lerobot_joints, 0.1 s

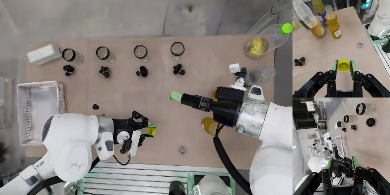R joints 66 -54 -54 -147 22 146 14, 458 -226 312, 26 86 -43, -8 -43 -90, 48. L joints -25 -1 -26 -127 -65 143 110, 334 -131 182, -12 -73 -67, -96 26 -11, 31. Camera 449 -206 852, 1 14 -99, 0 -99 -14
{"right_j1.pos": 65.7, "right_j2.pos": -54.0, "right_j3.pos": -53.8, "right_j4.pos": -147.4, "right_j5.pos": 21.5, "right_j6.pos": 146.4, "right_j7.pos": 13.6, "right_grip.pos": 58, "left_j1.pos": -24.5, "left_j2.pos": -1.3, "left_j3.pos": -26.0, "left_j4.pos": -126.6, "left_j5.pos": -65.4, "left_j6.pos": 142.6, "left_j7.pos": 109.6, "left_grip.pos": 38}

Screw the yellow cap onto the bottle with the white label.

{"right_j1.pos": 72.3, "right_j2.pos": -59.1, "right_j3.pos": -59.6, "right_j4.pos": -146.2, "right_j5.pos": 24.1, "right_j6.pos": 143.1, "right_j7.pos": 8.3, "right_grip.pos": 58, "left_j1.pos": -22.9, "left_j2.pos": -1.8, "left_j3.pos": -23.7, "left_j4.pos": -126.7, "left_j5.pos": -79.3, "left_j6.pos": 137.4, "left_j7.pos": 120.5, "left_grip.pos": 0}
